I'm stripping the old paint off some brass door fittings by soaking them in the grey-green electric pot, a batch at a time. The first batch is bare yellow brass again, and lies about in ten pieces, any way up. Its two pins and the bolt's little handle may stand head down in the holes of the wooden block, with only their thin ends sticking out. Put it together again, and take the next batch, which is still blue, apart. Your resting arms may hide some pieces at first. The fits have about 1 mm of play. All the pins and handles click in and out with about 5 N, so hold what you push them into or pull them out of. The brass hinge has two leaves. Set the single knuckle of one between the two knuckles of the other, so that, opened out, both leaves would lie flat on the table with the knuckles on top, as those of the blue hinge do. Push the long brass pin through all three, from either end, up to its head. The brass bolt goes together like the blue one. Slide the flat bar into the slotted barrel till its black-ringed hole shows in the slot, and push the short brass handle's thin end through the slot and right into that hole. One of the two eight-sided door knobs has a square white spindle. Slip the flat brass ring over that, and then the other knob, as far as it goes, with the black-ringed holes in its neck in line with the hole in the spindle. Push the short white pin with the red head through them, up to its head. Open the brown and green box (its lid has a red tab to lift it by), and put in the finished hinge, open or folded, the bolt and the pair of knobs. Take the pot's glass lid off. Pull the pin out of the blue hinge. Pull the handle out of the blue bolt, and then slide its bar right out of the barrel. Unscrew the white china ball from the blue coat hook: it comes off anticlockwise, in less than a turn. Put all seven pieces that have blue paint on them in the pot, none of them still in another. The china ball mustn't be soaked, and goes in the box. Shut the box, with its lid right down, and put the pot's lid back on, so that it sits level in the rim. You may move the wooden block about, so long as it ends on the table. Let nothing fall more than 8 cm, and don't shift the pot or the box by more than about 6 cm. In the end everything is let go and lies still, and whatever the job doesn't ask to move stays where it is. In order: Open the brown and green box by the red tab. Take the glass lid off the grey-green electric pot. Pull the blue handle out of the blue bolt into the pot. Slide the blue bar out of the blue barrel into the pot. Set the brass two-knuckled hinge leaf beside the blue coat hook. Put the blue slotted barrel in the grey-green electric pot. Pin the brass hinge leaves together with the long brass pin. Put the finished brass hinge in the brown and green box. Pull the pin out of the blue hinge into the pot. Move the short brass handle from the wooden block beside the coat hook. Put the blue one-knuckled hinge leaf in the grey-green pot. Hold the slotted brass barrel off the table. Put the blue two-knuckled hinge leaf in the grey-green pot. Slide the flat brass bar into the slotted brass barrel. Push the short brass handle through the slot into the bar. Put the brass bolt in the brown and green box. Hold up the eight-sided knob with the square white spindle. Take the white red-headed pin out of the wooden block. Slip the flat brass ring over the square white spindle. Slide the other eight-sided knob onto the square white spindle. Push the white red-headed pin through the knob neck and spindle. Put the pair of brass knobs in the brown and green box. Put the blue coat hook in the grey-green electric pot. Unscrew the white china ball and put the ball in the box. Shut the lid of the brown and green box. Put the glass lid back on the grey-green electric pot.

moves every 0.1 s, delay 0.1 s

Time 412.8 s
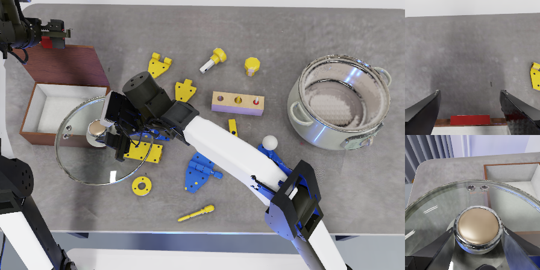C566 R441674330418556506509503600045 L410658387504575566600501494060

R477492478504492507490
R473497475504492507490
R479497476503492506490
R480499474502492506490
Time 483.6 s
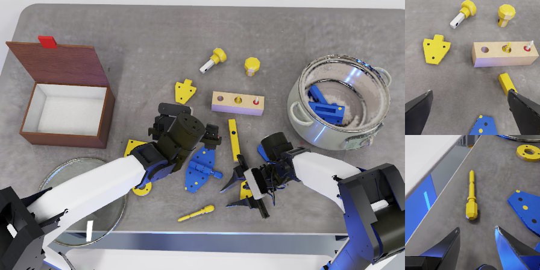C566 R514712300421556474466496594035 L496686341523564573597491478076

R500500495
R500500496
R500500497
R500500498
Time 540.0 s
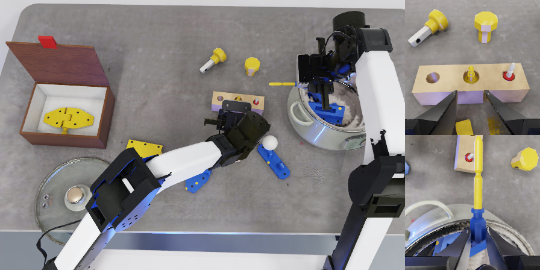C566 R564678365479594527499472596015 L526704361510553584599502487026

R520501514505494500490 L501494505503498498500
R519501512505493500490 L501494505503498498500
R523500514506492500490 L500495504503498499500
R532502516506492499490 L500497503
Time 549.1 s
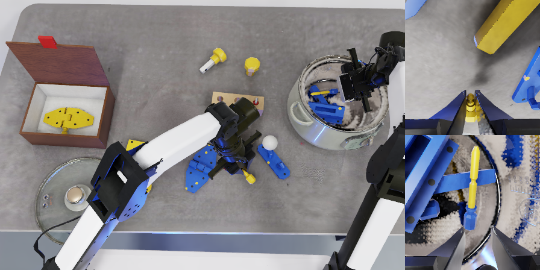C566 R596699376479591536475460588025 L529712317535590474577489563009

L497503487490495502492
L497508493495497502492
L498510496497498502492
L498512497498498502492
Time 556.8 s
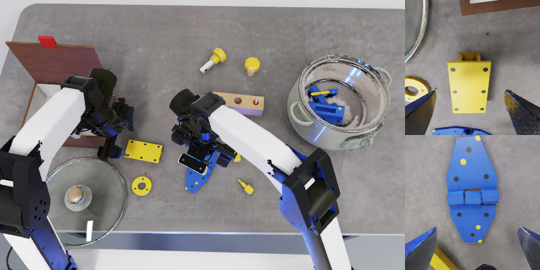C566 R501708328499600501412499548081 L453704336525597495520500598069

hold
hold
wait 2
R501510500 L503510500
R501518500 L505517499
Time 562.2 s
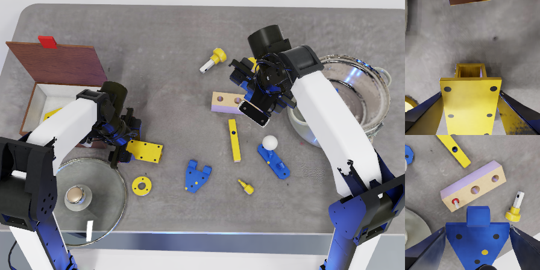C566 R530672355490592537418471550064 L456716335525597495520500598052

R520494512502501498490
R525494513502501497490
R533494516502503496490
R523495511502502497490
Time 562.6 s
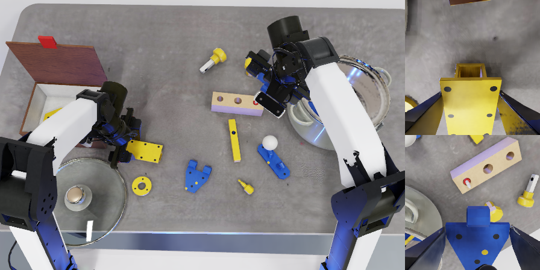C566 R541672361494592538419473552064 L456716335525597495520500598052

R523495509502501497490
R527495511502501497490
R535495514502502497490
R524495509501502497490
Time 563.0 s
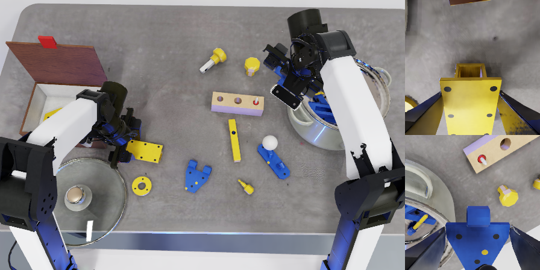C566 R552672366500592540419476554064 L456716335525597495520500598052

R523495506501501497490
R527495506501501497490
R537495509501502496490
R525495507501502497490
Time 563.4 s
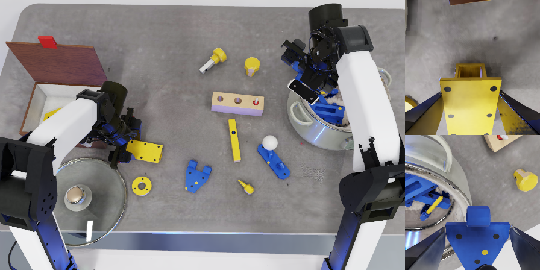C566 R565672370505592539421480557064 L456716335525597495520500598052

R524496504501501497490
R528497504501501497490
R536498506500502496490
R533508506498502497490
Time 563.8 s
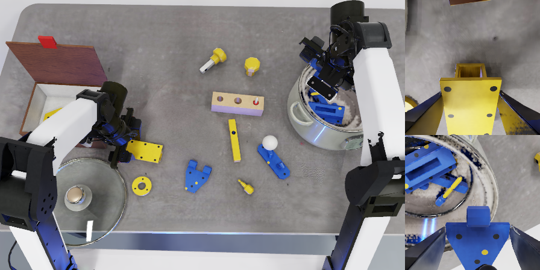C566 R577672372510592539422483560064 L456716335525597495520500598052

R527518503496501497490
R516515501497500498490
R507520501498500499490
R501525502499500500490
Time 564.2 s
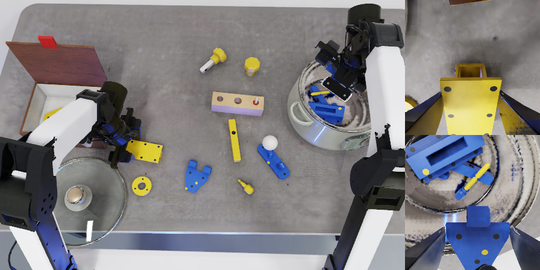C566 R587679372514593534423489563064 L456716335525597495520500598052

R501526502499500500490
R500512503
R499510502
R498512501
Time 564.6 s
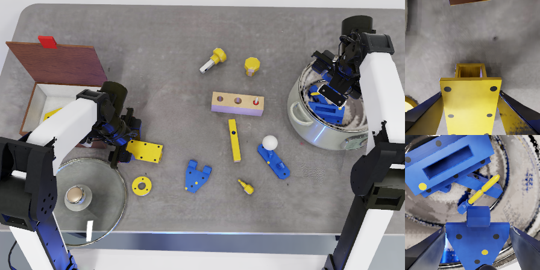C566 R588688373514594531423490563064 L456716335525597495520500598052

R498511501
R498505502
R498503502
R498500501
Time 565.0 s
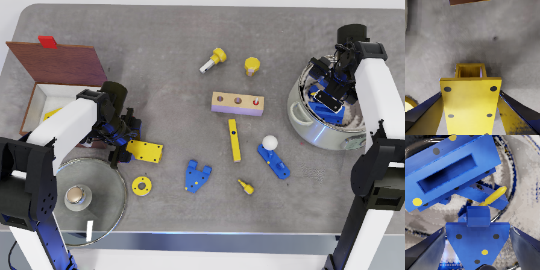C566 R588694372514594530423491563064 L456716335525597495520500598052

R498499501
R498500501
R498501501
R498501501
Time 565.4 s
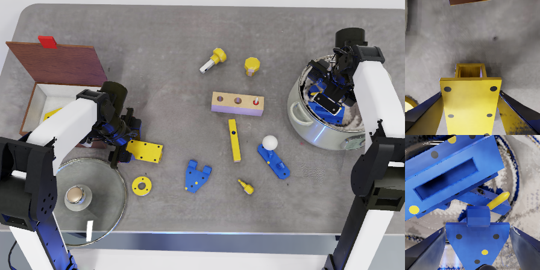C566 R588697372514594531423491563064 L456716335525597495520500598052

R498498501
R498495501
R498495500501500500514
R498495500501500500512
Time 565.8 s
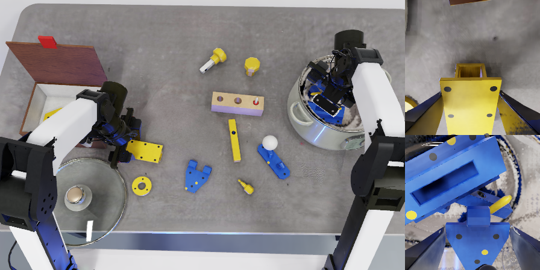C566 R588698372514594531423491563064 L456716335525597495520500598052

R498495500501500500510
R498495500
R498495500
R499497500
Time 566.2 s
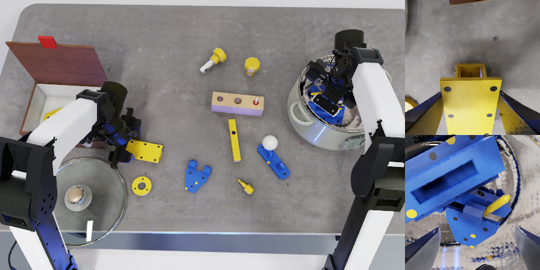C566 R587698373514594532423490563074 L456716335525597495520500598052

hold
hold
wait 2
R499486501
R499474501
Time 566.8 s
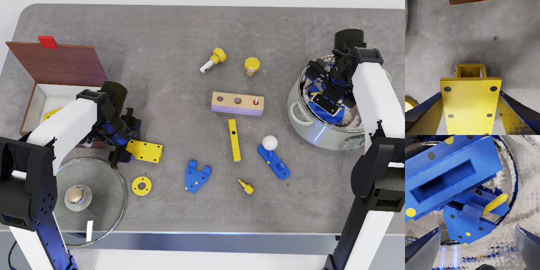C566 R587696373514594532423490563074 L456716335525597495520500598052

R493465499500499500500
R487465495499499500500
R472470493501499499500
R460475492502498499500
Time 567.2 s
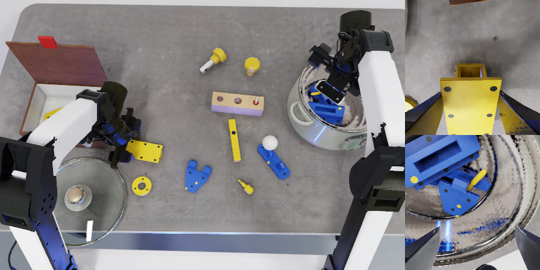C566 R584682374514592536422488562074 L456716335525597495520500598052

R457481492503498500500
R463483492504499501500
R468486493504500500500
R479493495
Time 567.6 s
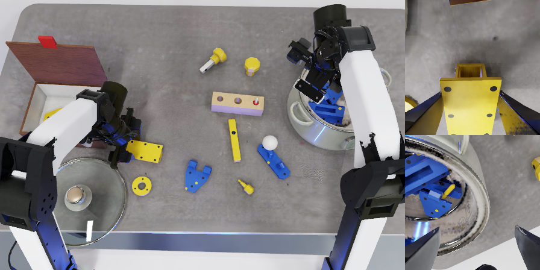C566 R568674371513591540420485559074 L456716335525597495520500598052

R477494493502500501500
R474491491504500501500
R467487489505499501500
R476492494504499501500
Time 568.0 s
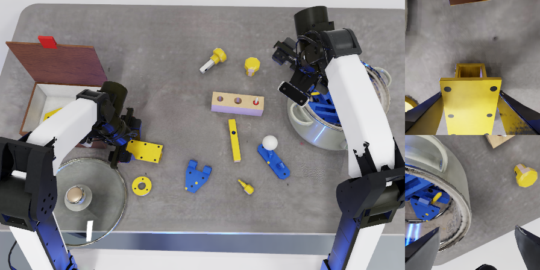C566 R558670368512589544420482557074 L456716335525597495520500598052

R479492492503500501505
R475490489504500502505
R467487486505499502500
R477492491503499502500
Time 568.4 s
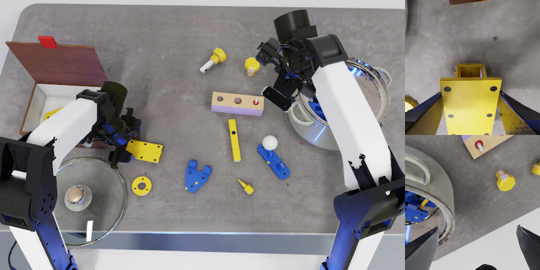C566 R548665365510587549419478554078 L456716335525597495520500598052

R480493490503500502500
R476491487504499502500
R468487483505498503500
R478493489503499503500
